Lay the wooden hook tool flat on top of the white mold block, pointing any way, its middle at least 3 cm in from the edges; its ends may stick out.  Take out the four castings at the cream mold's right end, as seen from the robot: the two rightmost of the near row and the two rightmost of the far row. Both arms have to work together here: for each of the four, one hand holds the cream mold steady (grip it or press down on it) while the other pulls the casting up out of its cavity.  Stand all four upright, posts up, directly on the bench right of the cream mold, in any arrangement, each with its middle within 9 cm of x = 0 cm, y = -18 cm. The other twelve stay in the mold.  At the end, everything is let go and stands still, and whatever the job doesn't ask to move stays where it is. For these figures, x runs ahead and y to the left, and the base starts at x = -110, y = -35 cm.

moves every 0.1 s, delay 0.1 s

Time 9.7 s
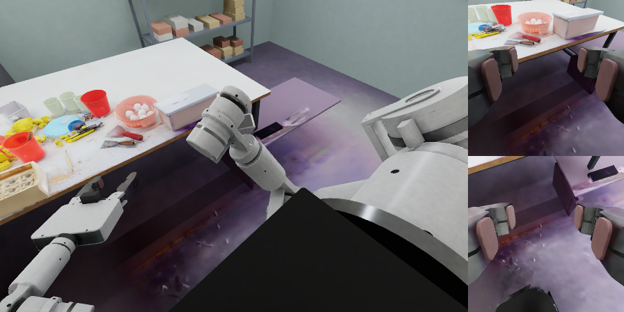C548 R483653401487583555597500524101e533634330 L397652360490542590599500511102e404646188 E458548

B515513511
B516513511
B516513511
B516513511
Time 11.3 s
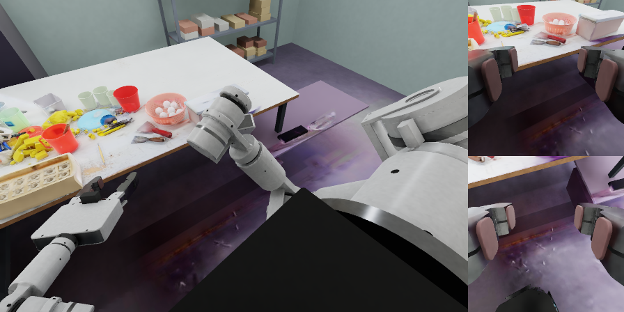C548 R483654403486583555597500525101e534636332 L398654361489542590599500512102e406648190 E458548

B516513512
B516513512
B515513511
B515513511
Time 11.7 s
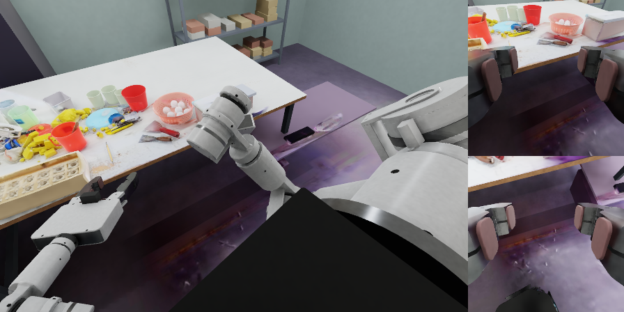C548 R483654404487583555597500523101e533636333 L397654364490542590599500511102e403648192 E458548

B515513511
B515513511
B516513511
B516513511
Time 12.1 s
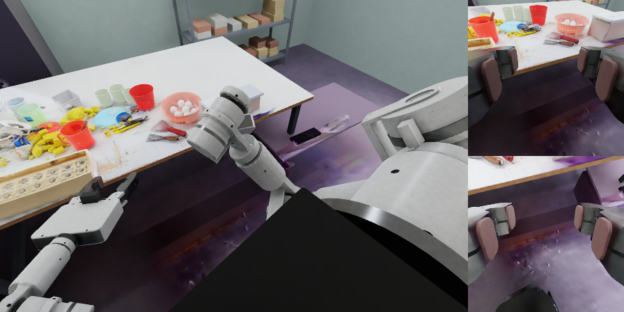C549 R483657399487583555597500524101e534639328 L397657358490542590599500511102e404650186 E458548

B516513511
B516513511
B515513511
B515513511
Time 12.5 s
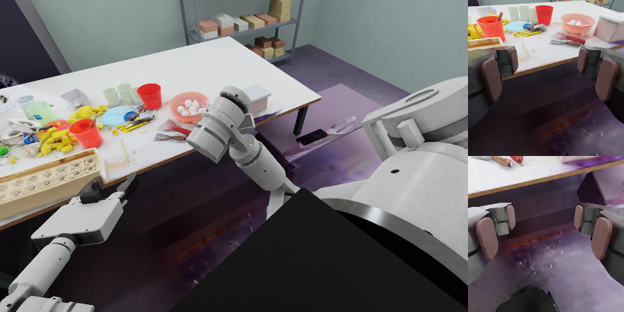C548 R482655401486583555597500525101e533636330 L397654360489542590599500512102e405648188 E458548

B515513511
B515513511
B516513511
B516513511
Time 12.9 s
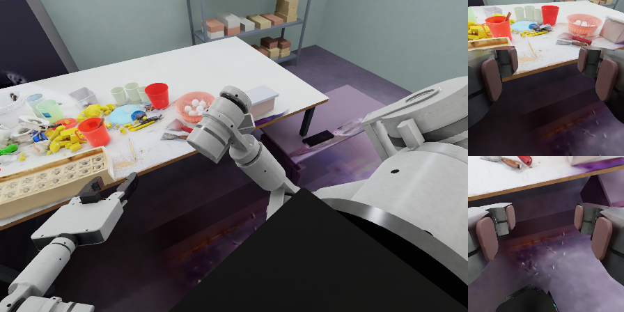C548 R486655401487583555597500524101e536636330 L400654360490542590599500511102e407648188 E458548

B516513511
B516513511
B515513511
B515513511
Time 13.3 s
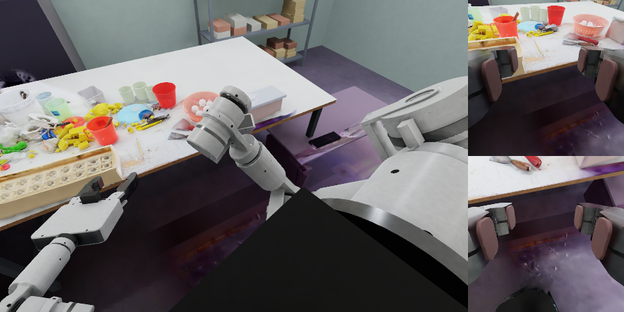C547 R484651404487583555597500524101e535633333 L399651363489542590599500512102e407644191 E458548

B515513511
B516513512
B516513512
B516513511
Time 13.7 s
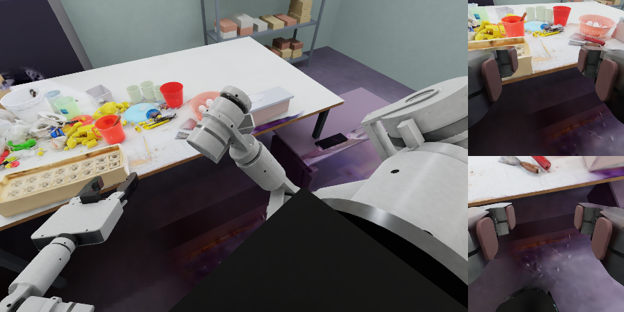C548 R484654403487583555597500524101e534636332 L398654363490542590599500511102e404648191 E458548

B516513511
B515513511
B515513511
B515513511
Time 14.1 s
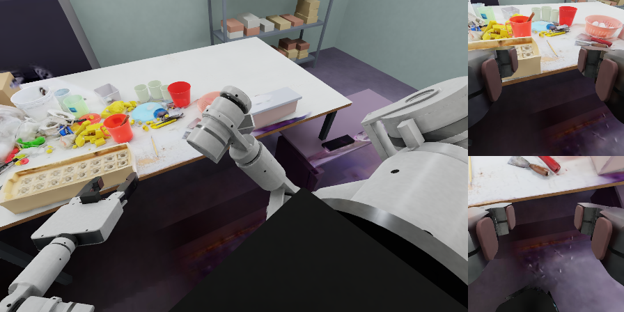C548 R484654403487583555597500524101e534636332 L398653363490542590599500511102e405647191 E458548

B516512511
B516512511
B516513511
B516513511
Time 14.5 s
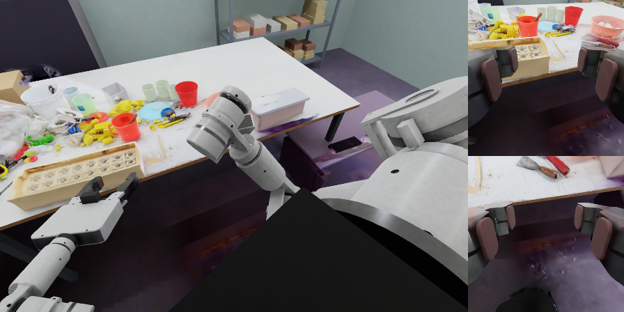C548 R485655401487583555597500524101e535636330 L399654360490542590599500512102e407648188 E458548

B515513511
B515513511
B515513511
B516513511
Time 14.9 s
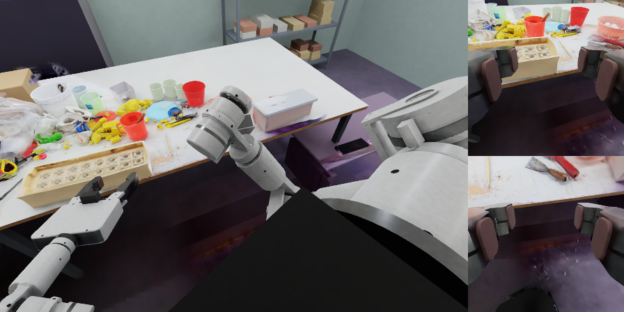C547 R481649401487583555597500523101e530631329 L394649361491542590599500510102e399643189 E458548

B516513511
B516513511
B516513512
B516512511
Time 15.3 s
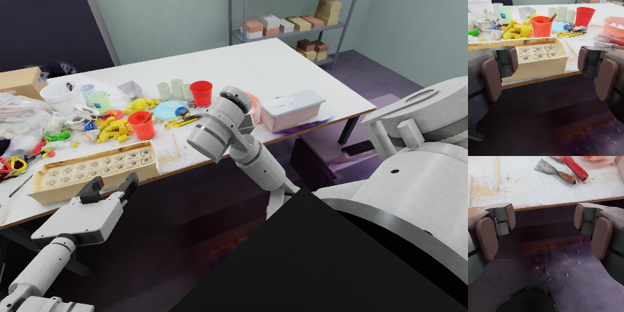C547 R481654401488583555597500523101e531635329 L395653361491542590600500510102e400647189 E458548

B516512511
B515512511
B515513511
B515513511
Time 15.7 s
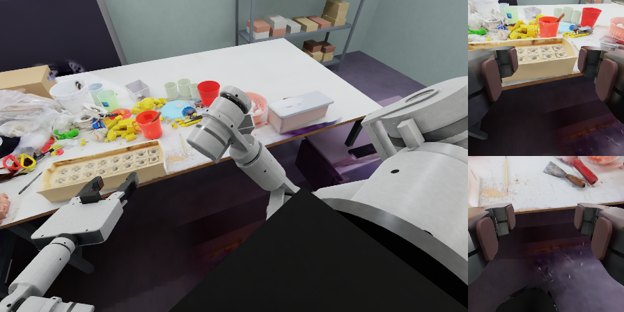C547 R482649406487583555597500524101e532631335 L396649365490542590599500511102e403643194 E458548

B516513511
B516513511
B516513511
B516513511
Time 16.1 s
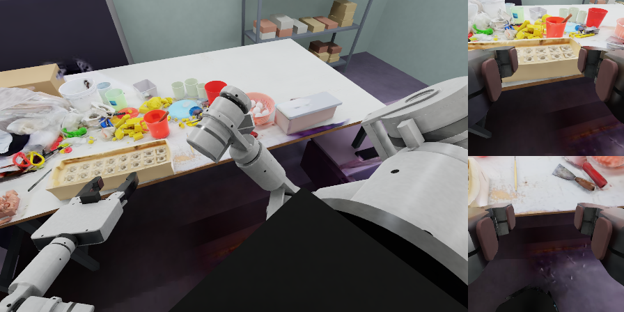C548 R483657400487583555597500524101e534639329 L397657359490542590599500512102e405651187 E458548

B516512511
B515512511
B515512511
B515513511
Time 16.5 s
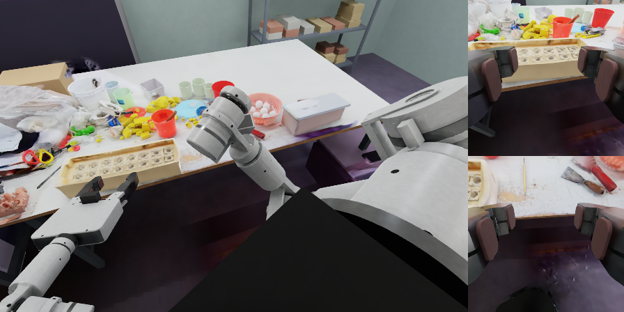C548 R485654402486583555597500525101e536636331 L400654360489542590599500512102e409648189 E458548

B516513511
B516513512
B516513512
B516512511
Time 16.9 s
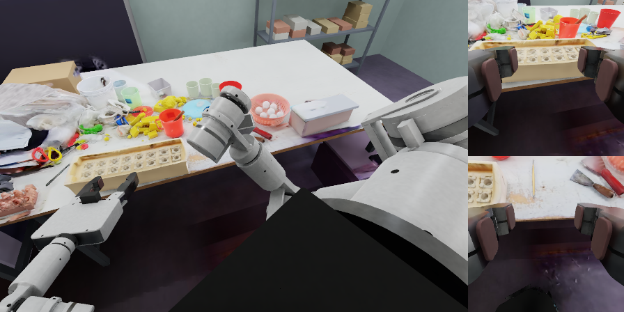C548 R483654405487583555597500523101e533636333 L397654365491542590599500510102e403648193 E458548

B516512511
B515512511
B515513511
B515513511
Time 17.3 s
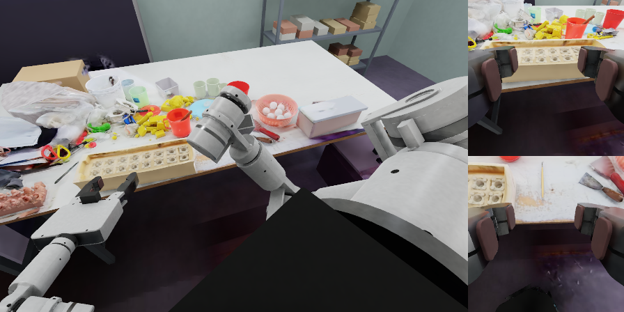C548 R484652403487583555597500523101e534634331 L398652363491542590599500510102e404646191 E458548

B516513511
B516513511
B516512511
B516512511
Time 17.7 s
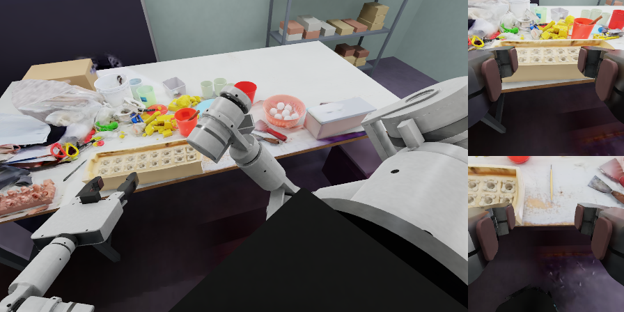C547 R486652407487583555597500524101e536634336 L400652366489542590599500512102e408646194 E458548

B516512511
B516513511
B512509509
B508506506
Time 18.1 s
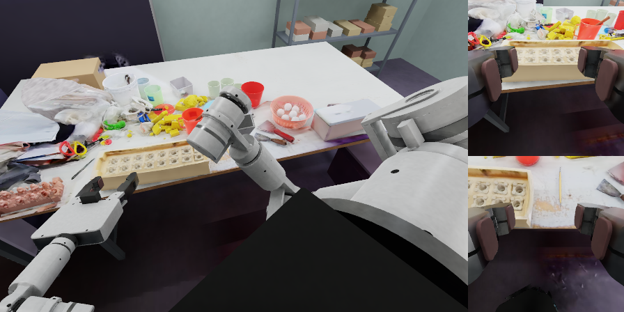C547 R485652404487583555597500524101e535634332 L399651363490542590599500511102e406645191 E458548

B504503504
hold
hold
hold
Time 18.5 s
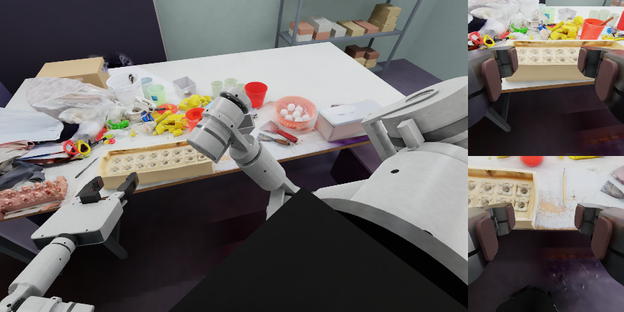C548 R485653402487583555597500523101e535634332 L399652361491542590599500511102e404646190 E458548

hold
R503505517497499499500
R506511534495499499500
R508512540495501499500
R509512540495501499500
R508511540495500499500
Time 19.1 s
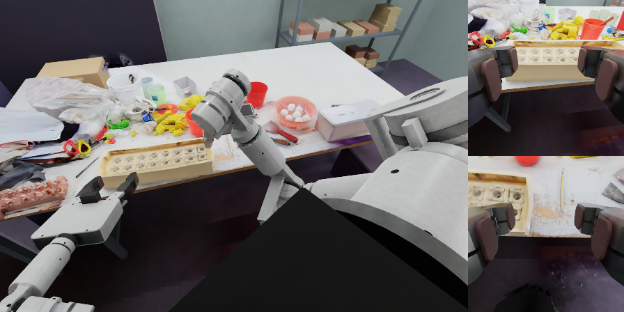C548 R487658417488587548597500524101e537631340 L399652361491542590599500510102e404646190 E458548

R508511541495500498500
R508512541495501498500
R509511540495501499500
R508511540495500499500e510482531
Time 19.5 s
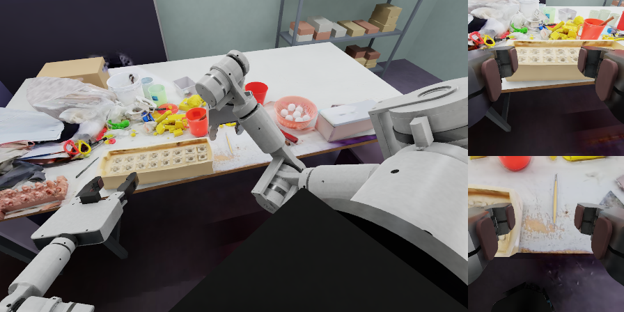C548 R490664434490591541597500524101e539626351 L399652361491542590599500510102e404646190 E458548

R508511540495500498500e510479532
R507505524497501499500
R503500507
hold
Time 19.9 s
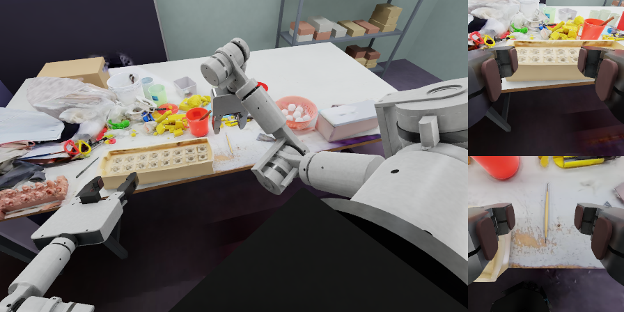C548 R492667444491593537597500524101e542621359 L399652361491542590599500510102e404646190 E458548

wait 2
R500504501500500500476
R500510503500500500476
R500512504500500500474
R500512503500500500477
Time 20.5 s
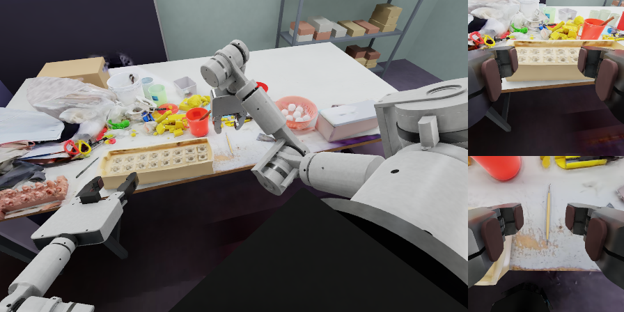C548 R491669445491592537597500524064e542622359 L399652361491542590599500510102e404646190 E458548

R500512503500500500489
R500514502500500499490e510503501
R500514502e510503502
R501513503
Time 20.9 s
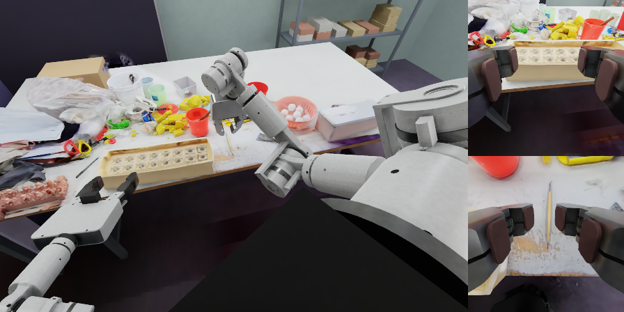C548 R491675447491592537597500524042e545624358 L399652361491542590599500510102e404646190 E458548

R501513502
R500513502
R500514502
R500513502
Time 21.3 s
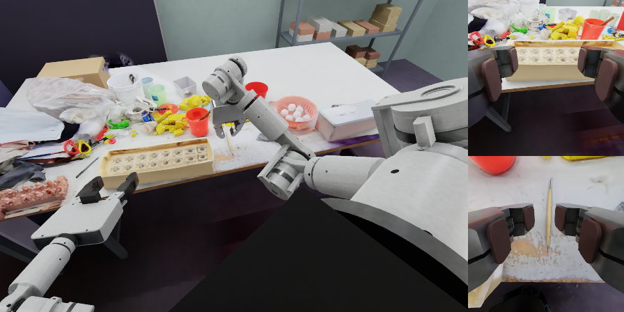C548 R490681448491592537597500524042e547625358 L399652361491542590599500510102e404646190 E458548

R500513502
R500510502
R501510501
R500512502
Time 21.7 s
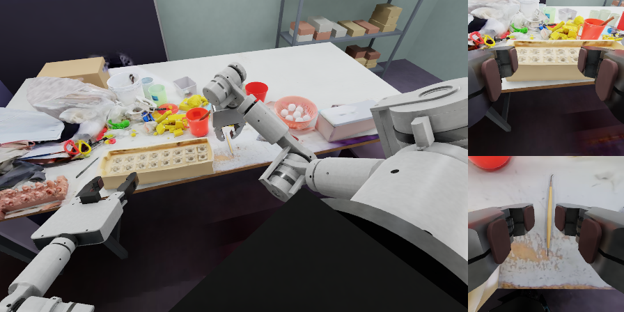C548 R490685449491592537597500524042e548626357 L399652361491542590599500510102e404646190 E458548

R500514502
R500513502e508502500
R501512502e508502501
R501512503
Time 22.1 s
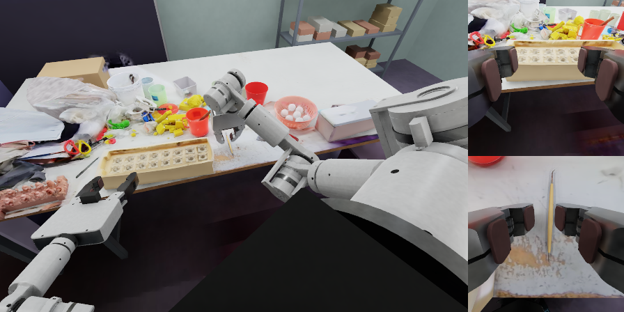C548 R490691450491592537597500524042e550627356 L399652361491542590599500510102e404646190 E458548

R500513503
R500509502
R500506500500500500492
R500505500500500500492
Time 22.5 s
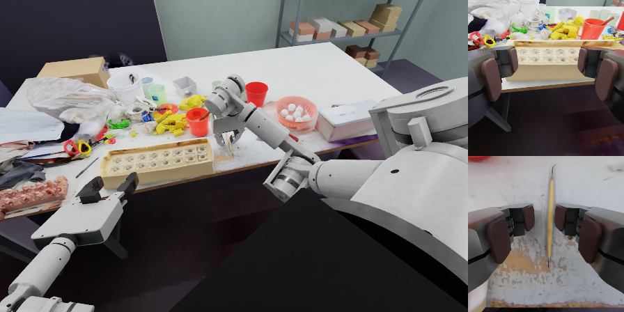C548 R490695451491592537597500524038e551628356 L399652361491542590599500510102e404646190 E458548

R501505500
R501503500
R501502500
R500502500
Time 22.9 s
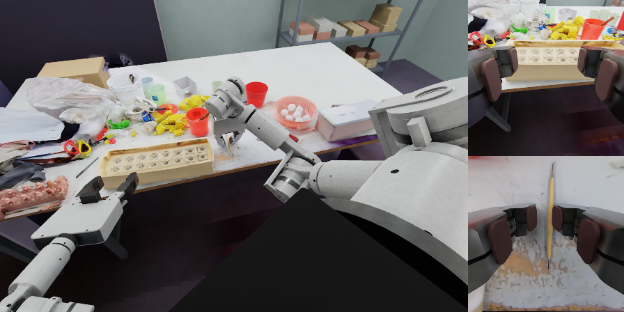C548 R490697451491592537597500524034e551629355 L399652361491542590599500510102e404646190 E458548

R500501500500500500491
R500500500500500500491
hold
hold
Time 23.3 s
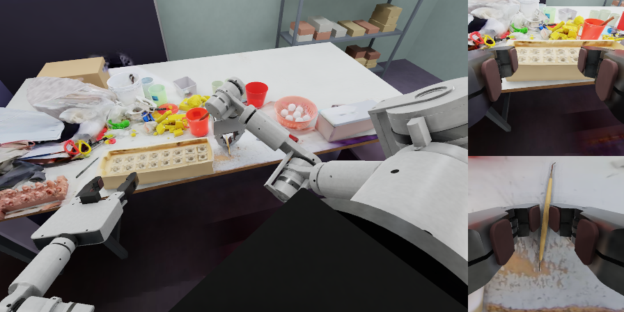C548 R490697451491592537597500524024e551629355 L399652361491542590599500510102e404646190 E458548

hold
hold
R500500500500500500490
R500499500500500500490
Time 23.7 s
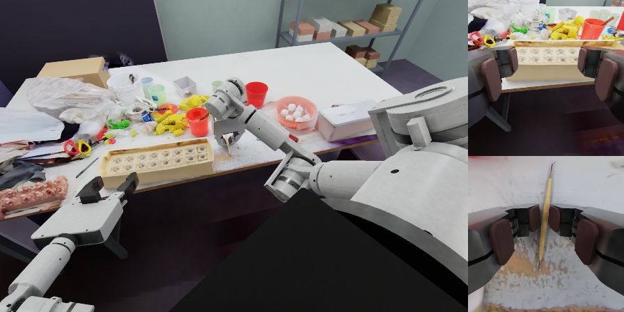C548 R490697451491592537597500524020e551629355 L399652361491542590599500510102e404646190 E458548

hold
hold
hold
hold
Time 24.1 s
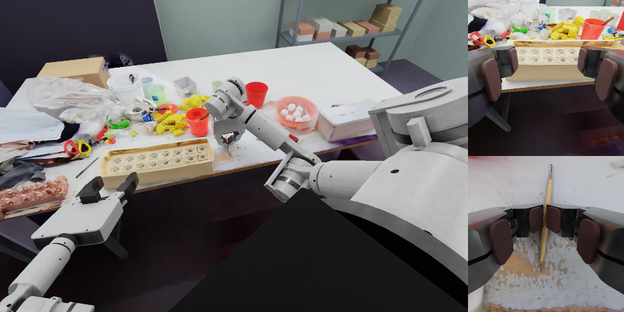C548 R490697451491592537597500524014e551629355 L399652361491542590599500510102e404646190 E458548

hold
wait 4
R500494500
R500488500
R499486500
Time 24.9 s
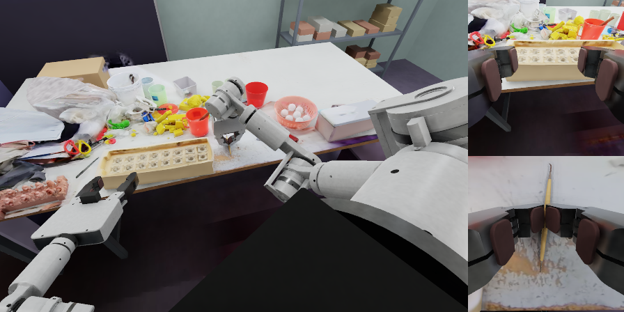C548 R491697450492593537597499524014e551629355 L399652361491542590599500510102e404646190 E458548

R499485501
R500485501
R500486501
R500487501
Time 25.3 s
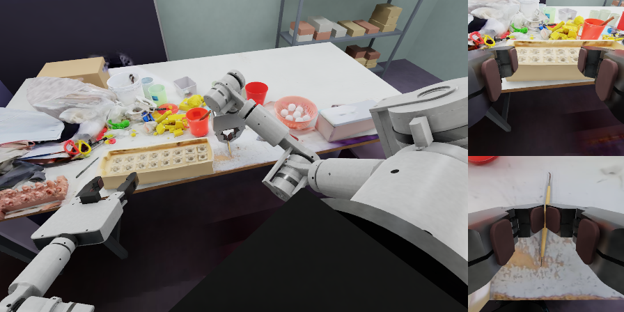C548 R490690450492593537597499524014e550627357 L399652361491542590599500510102e404646190 E458548

R500486500
R500485500
R499485501
R499485501
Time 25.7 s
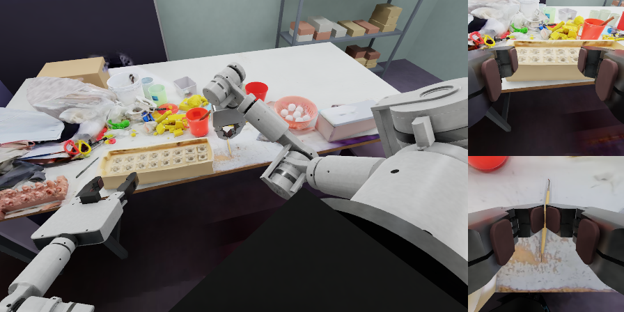C548 R491685450492593537597499524014e548625359 L399652361491542590599500510102e404646190 E458548

R500486501
R500492501
R500498501
hold
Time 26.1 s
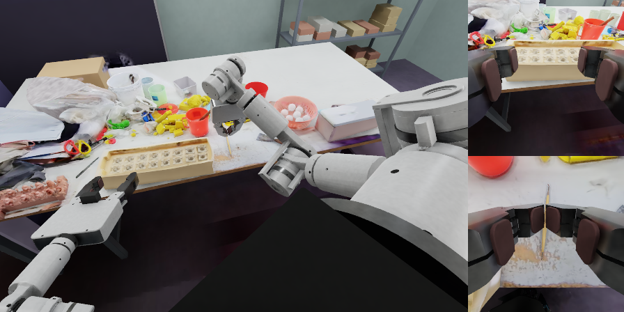C548 R490681450492593537597499524014e547623360 L399652361491542590599500510102e404646190 E458548

hold
R500505499500501500507
R500511498500502500507
R500512498
R501509498
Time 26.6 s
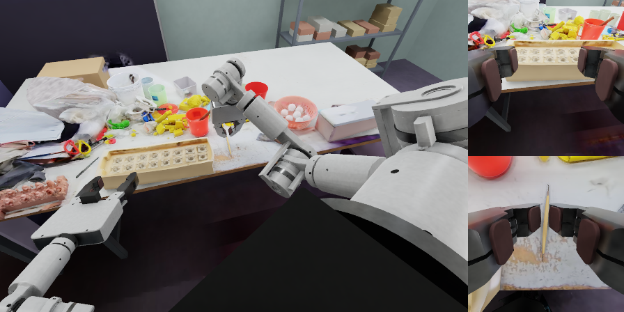C548 R490683451492592537597500522021e548624359 L399652361491542590599500510102e404646190 E458548

R501509499500502500511
R500510499500502500512
R500511497500501500500
R501510498500502500500
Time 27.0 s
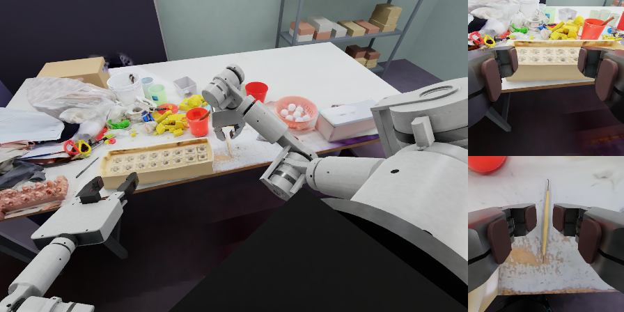C548 R490688450493592538598500520032e548626357 L399652361491542590599500510102e404646190 E458548

R501507498
R500505500
R500506501
R500507500
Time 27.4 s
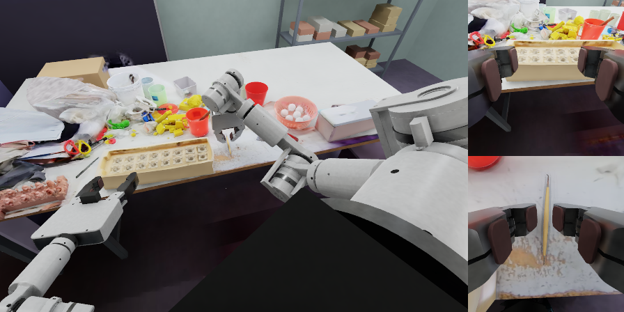C548 R490690450493592538598500519032e549627356 L399652361491542590599500510102e404646190 E458548

R500506500
R500504500
R500504500
R500504500
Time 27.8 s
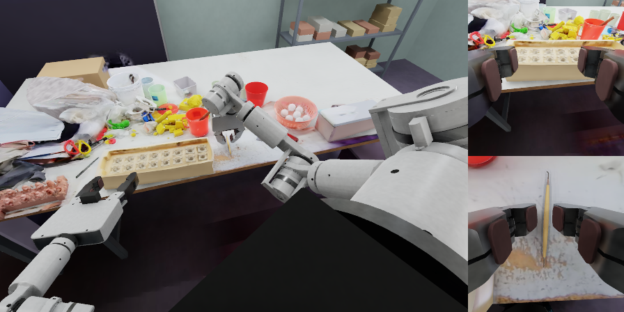C548 R490692450493592538598500519032e549628356 L399652361491542590599500510102e404646190 E458548

R500504500
R500504501
R500503501
R500503500
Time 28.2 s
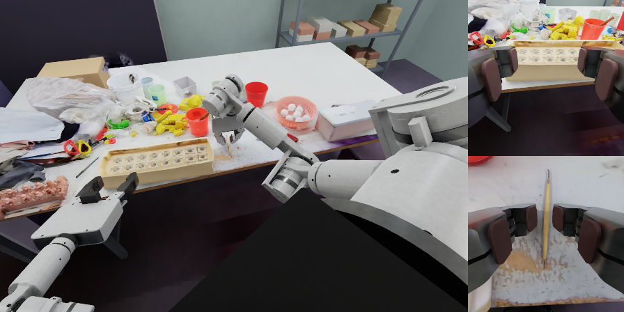C548 R490694450493592538598500519032e549628355 L399652361491542590599500510102e404646190 E458548

R500503500
R501502500
R500502500
R500502500
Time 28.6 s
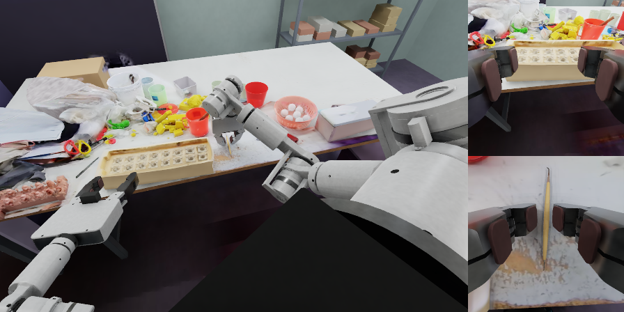C548 R490695450493592538598500519032e550628355 L399652361491542590599500510102e404646190 E458548

R500502500
R500503500
R500502500
R501502499
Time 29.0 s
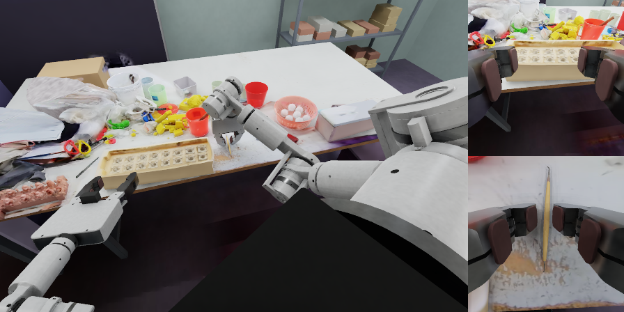C548 R490696450493592538598500519032e550628355 L399652361491542590599500510102e404646190 E458548

R501502500
R500501500
R500501500
R500502500
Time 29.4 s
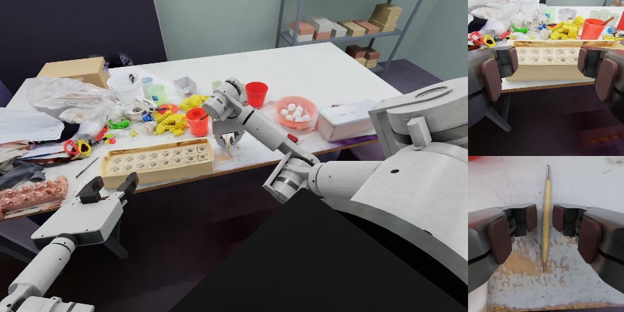C548 R490697450493592538598500519032e550629354 L399652361491542590599500510102e404646190 E458548

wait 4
R501501500
R502502500
R502501500
R502503498499500500491
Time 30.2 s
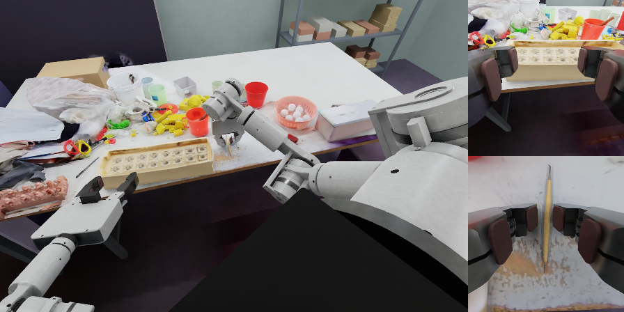C548 R490697450493592538598500519032e550629354 L399652361491542590599500510102e404646190 E458548

R500502499500500500491
R500502500500501500493
R500502500
hold
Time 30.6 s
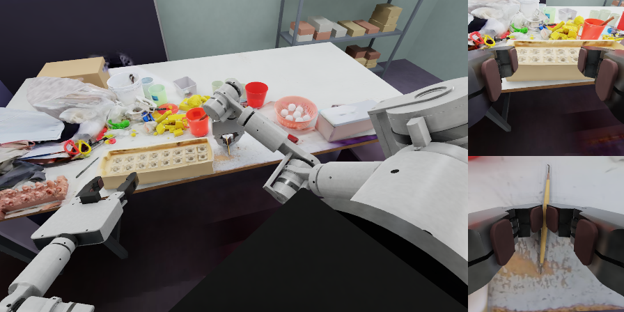C548 R490698450493592538598500518018e550629354 L399652361491542590599500510102e404646190 E458548

R501501500
R501501500500499500492
R500501499500499500492
R501501499
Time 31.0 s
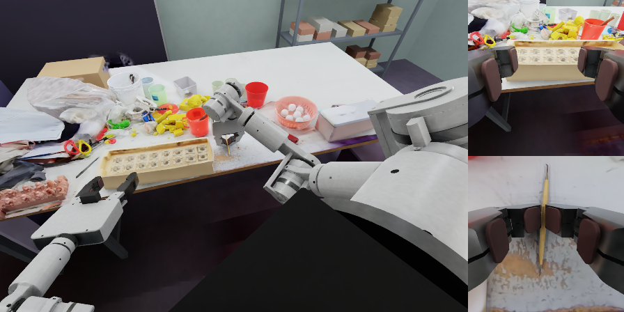C548 R490699450493592538598500519009e551629354 L399652361491542590599500510102e404646190 E458548

hold
hold
hold
hold
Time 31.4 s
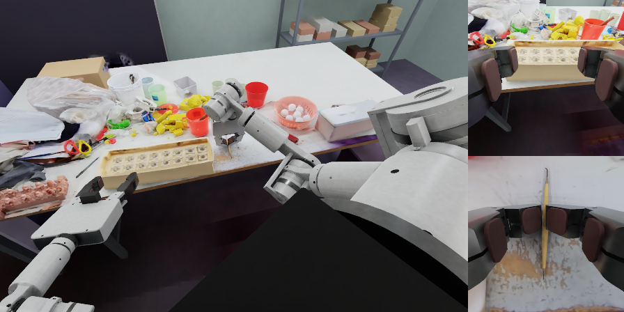C548 R490699450493592538598500519009e551629354 L399652361491542590599500510102e404646190 E458548

R500499500500500500505
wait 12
R500497500
R500494500
R500492500
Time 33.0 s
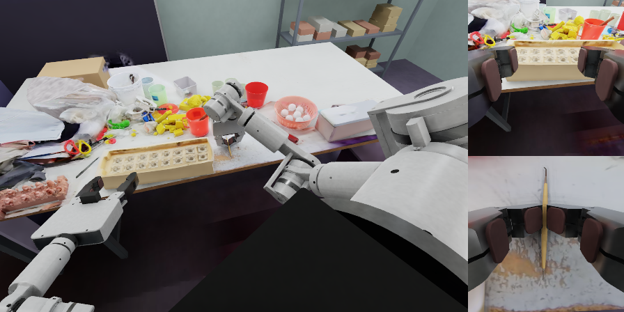C548 R491699450493593537598500519010e551629354 L399652361491542590599500510102e404646190 E458548

R500492500
R499488501
R500486501
R500485501
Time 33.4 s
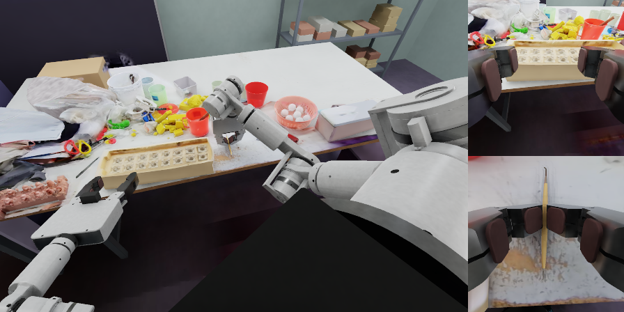C548 R491695449493593537598500519010e550628355 L399652361491542590599500510102e404646190 E458548

R500486500
R499486501
R499486501
R499485501
